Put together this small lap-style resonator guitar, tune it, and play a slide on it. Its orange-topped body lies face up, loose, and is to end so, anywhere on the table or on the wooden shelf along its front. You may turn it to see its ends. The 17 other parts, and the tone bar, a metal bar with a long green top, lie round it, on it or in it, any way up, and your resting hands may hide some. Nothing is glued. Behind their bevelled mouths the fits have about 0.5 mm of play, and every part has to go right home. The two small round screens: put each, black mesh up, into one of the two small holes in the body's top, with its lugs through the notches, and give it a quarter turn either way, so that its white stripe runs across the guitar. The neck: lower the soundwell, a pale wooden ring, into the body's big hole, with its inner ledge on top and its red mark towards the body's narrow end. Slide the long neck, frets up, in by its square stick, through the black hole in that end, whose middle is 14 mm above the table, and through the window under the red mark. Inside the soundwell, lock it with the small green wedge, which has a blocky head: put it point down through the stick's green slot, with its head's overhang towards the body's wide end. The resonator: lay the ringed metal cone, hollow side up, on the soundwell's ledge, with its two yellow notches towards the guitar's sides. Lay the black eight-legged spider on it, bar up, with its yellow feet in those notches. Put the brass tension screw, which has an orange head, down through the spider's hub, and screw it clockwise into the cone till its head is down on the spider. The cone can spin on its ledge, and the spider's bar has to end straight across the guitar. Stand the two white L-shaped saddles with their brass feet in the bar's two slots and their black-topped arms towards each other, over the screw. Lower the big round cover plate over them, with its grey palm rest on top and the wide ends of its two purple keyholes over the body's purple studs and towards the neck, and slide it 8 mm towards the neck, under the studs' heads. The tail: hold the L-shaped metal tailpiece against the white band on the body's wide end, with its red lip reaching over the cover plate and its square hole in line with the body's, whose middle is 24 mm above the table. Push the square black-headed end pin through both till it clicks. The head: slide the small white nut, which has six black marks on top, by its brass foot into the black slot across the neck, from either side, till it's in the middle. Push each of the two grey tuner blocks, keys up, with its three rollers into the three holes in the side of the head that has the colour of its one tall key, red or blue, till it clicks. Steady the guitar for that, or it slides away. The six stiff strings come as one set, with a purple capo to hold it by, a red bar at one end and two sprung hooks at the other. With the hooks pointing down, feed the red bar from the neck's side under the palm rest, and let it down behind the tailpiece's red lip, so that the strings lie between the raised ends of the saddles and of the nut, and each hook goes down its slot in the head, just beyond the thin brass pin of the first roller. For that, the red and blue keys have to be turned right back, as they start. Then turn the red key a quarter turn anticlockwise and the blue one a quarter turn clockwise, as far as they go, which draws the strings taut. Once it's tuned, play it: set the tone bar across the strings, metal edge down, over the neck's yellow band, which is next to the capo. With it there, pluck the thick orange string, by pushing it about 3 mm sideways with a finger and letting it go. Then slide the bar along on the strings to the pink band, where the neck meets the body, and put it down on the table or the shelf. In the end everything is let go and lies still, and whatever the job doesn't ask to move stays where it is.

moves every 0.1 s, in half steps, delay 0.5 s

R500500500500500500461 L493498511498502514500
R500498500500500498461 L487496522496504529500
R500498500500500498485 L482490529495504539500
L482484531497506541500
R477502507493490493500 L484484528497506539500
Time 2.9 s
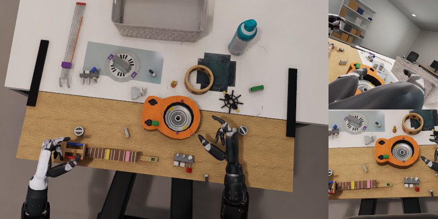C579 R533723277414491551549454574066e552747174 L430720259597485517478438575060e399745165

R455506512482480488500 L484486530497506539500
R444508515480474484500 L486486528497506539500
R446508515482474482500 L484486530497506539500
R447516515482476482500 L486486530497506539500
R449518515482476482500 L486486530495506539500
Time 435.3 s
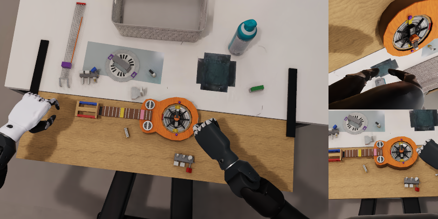C579 R534731280503582557415473544016e597702199 L419719288551586497546475585022e371717210

R528490486488510516500 L551516536498500500500e560524541
R538488485488512516500 L570522539496502499500
R529490492493510509500 L551514524
R527492490493510511500 L548512526496504499500
R528492486490512515500 L553518535
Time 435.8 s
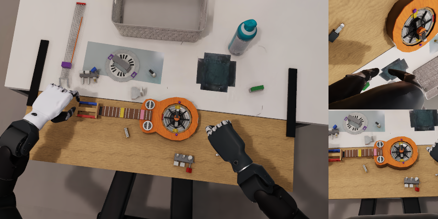C579 R541729277497587549423467555016e601699194 L431724296550586495548478585022e380721220

R538490485488514518500 L564522542496502501500
R529492492493508511500 L550512526
R529492492493508509500 L548510528e552506527
R531492488488512514500 L553516535498502502500e560506530
R538488485488514516500 L570522539
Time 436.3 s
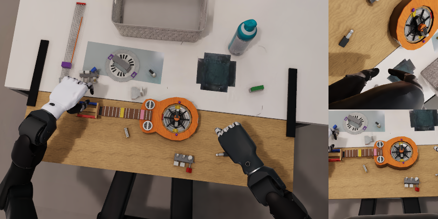C579 R547727274490591540432464564016e604696189 L442729303550586492548480586022e391724228

R529492492493510509500 L552512525
R531494492493510509500 L548512526498502500500
R531492488490510515500 L553518533
R540490485488514518500 L566522540496502501500
R529494490491510509500 L551512524
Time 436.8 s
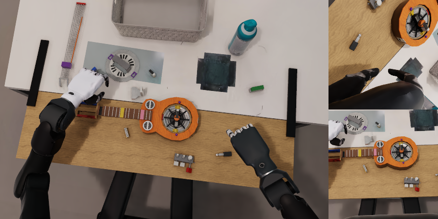C579 R554724270480593531444463574016e607691184 L455735312549587488549484586022e404725235

R529496490491508509500 L548510526498504502500
R531492488490510515500 L553516535498502502500
R543490486488514516500 L564520542496502503500
R529494490493510509500 L551512524
R529494490491510507500 L548508524
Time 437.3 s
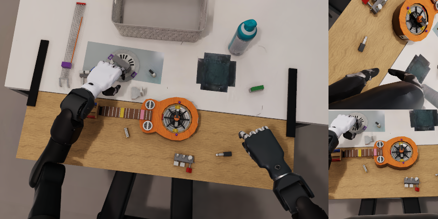C579 R560723268472593525454464581016e609687179 L465739319548586486550486586022e414723241

R527494488490510513500 L546512528498502500500
R533492490491510511500 L544516529
R529496490491508509500 L545510520
R519498493495506505500 L532506516
R519498493495506505500 L526508511498502502500
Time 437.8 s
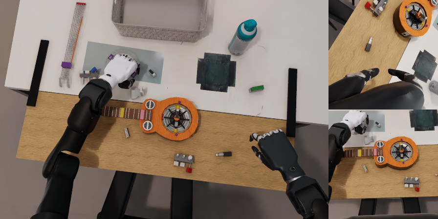C579 R566721265463591519465467587016e610683175 L476743326547587484551489585022e425718247

R519498491493508509500 L521510507
R521498493493508507500 L519508506
R519498493493506505500 L517508504
R517498494495504505500 L515508504
R517498494495506505500 L515508504
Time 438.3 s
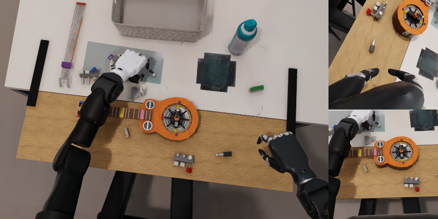C579 R571719263456588516473470591016e611679172 L484747331547586482551490585022e434713251

R515498494495506507500 L517508504
R512500496497504504500 L512504502
R508502497 L508502499
R504502497
hold
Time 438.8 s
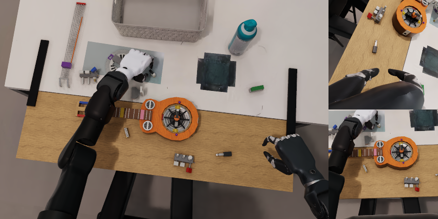C579 R575718261451586513479474594016e611677171 L488749332547587482551491585022e439710253

hold
hold
L506510497498502502500
L508518497
L507520495
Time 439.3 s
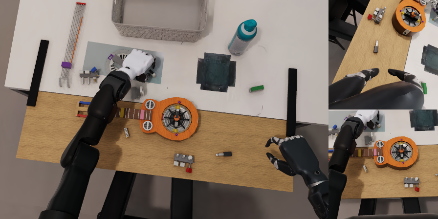C579 R576718260449585512482475595017e611676170 L489750333546587481551491585022e441708253

L505516495
L505514495
L505516495
L506514497
L506512497
L506506497
L504502499
